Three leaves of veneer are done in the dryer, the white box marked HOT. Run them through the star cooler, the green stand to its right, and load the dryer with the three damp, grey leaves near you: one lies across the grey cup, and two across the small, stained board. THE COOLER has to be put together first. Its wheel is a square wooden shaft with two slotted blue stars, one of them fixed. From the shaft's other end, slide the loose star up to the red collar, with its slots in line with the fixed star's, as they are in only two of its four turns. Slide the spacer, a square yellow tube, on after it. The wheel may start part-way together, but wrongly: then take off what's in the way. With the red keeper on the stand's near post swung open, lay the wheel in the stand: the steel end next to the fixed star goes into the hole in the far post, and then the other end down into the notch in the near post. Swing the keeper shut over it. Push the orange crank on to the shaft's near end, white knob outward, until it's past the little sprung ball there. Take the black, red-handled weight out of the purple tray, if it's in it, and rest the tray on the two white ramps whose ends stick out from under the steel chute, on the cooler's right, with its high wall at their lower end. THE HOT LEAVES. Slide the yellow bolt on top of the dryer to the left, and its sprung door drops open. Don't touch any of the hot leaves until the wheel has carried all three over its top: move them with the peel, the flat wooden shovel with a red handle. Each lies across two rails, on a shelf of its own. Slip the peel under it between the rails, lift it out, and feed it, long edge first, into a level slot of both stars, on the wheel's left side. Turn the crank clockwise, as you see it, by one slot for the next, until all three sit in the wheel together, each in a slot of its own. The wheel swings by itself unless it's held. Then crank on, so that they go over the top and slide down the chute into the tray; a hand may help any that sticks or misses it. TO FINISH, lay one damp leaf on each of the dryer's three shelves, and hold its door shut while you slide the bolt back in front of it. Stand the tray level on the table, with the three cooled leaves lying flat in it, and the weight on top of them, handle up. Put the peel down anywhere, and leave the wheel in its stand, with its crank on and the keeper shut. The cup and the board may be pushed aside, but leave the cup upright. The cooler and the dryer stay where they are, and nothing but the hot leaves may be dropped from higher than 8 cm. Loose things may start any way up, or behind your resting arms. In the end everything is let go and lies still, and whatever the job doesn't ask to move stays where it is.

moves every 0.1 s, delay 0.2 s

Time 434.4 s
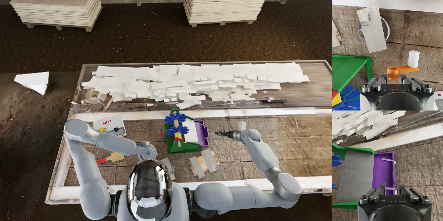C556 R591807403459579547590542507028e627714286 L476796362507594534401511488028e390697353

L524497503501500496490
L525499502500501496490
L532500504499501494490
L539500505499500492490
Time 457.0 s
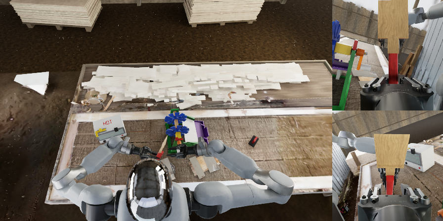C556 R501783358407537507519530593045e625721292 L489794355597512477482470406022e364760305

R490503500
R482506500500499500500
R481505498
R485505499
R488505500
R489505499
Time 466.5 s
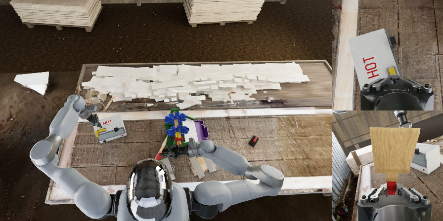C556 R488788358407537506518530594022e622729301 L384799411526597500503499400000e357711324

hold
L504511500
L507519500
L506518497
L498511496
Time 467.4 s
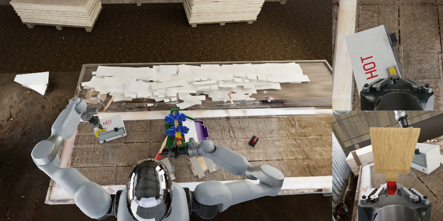C556 R488788358407537506518530594022e622729301 L384805410525597501503500400000e357712325

L488501495
L492501497
L493501497
L492501497
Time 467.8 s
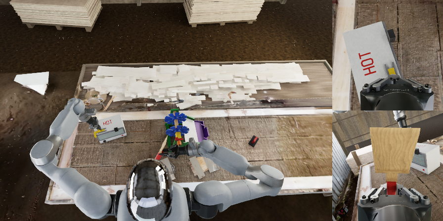C556 R488788358407537506518530594022e622729301 L382805409526597500503500400000e356711324

L490501496
L490501496e498493497
L492501497e499491498
L495501498
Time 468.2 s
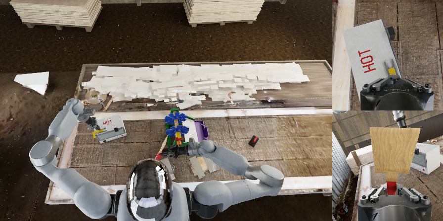C556 R488788358407537506518530594022e622729301 L380805409526597501503500400000e356711323

L497501499
L497501499
L498502499
L498502499
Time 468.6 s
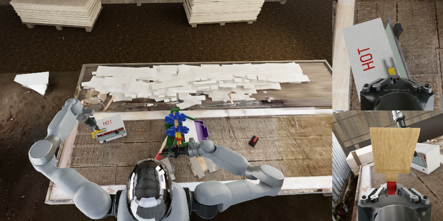C556 R488788358407537506518530594022e622729301 L379805408526597500503499400000e356708323

L497501499
L497501498
L498502499
L498502499
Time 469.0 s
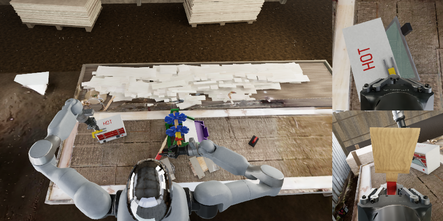C556 R488788358407537506518530594022e622729301 L379805408526597500503500400000e356708323

L497501498
L497501499
L498502499
L498502498
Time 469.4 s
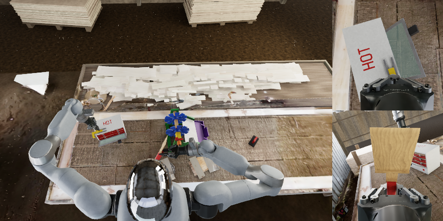C556 R488788358407537506518530594022e622729301 L379805408526597500503500400000e356708323

L498501498
L497501499
L497501499
L497501499
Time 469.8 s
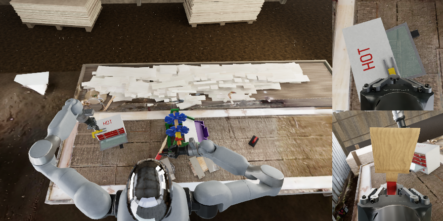C556 R488788358407537506518530594022e622729301 L379805408526597500503500400000e356708323

L498501498
L498501498
L498501499
L498501499
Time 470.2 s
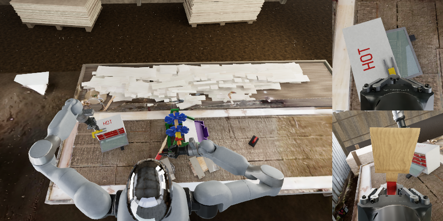C556 R488788358407537506518530594022e622729301 L379805408526597501503500400000e356708323

R493504505495505499490 L498486499501500500500
R487508511489510498490 L498471499501499499500
R487505505491508499490 L500473501
R487504505493507499490 L511476497506499497514
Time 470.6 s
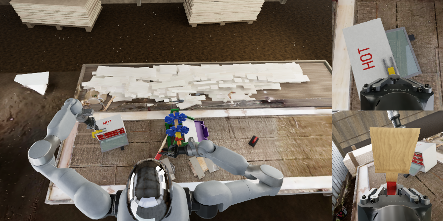C556 R487789361408538509523534591022e622729302 L378802408526597501504500400000e355708322

R486506507491508498490 L517474490510498494507
R485506506491508499490 L519471489511498494506
R484507508490509499490 L526474488512498493500
R482510510488511498490 L531476486514497492500
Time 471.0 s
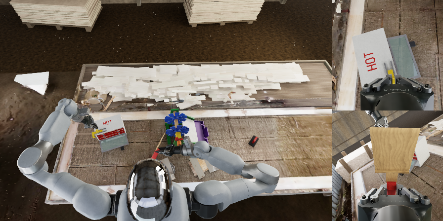C556 R482791364411542515535545582022e620733305 L380792406530595511508509401007e350706311

R486505506493507499490 L522485488510498494500
R485505506492507499490 L526492488510498494505
R483509511488512498490 L531494487514495492505
R478509512487513499490 L535500480515495491509
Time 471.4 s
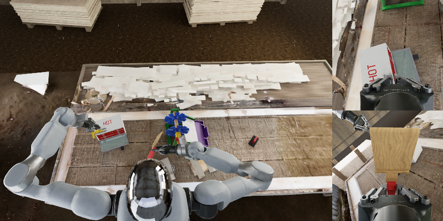C556 R476795368414547521547554570022e617738310 L389784402537588528514524404007e344708294

R478509511487512499490 L539503479515496492507
R478509513487513498490 L539507478515495492510
R479509515487513498490 L539510478515495491507
R478508514487513498490 L540512478514495491509
